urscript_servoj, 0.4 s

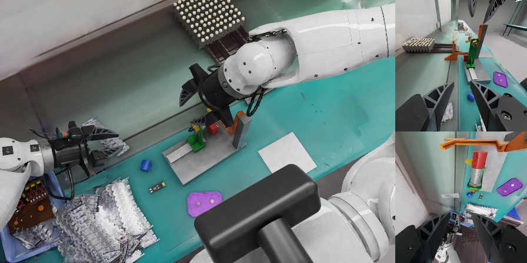R joints 22 -31 -42 -123 -135 -24 -24, 363 -68 252, 22 50 -84, -95 -9 -30, 43. L joints 23 -44 16 -63 -62 -21 -60, 419 106 143, -6 -88 -47, -100 3 8, 42. Camera 37 84 1071, 31 -17 -93, -48 -88 0
servoj([0.3923, -0.5450, -0.7280, -2.1483, -2.3546, -0.4155, -0.4194]) # right
rq_move(134) # right
servoj([0.3960, -0.7748, 0.2745, -1.1010, -1.0890, -0.3586, -1.0484]) # left
rq_move(134) # left

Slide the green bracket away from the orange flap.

servoj([0.3878, -1.0887, -0.7817, -1.5982, -2.1850, -0.5497, -1.0138]) # right
rq_move(137) # right
servoj([0.6269, -0.7463, 0.2178, -1.2266, -1.2428, -0.6284, -0.9262]) # left
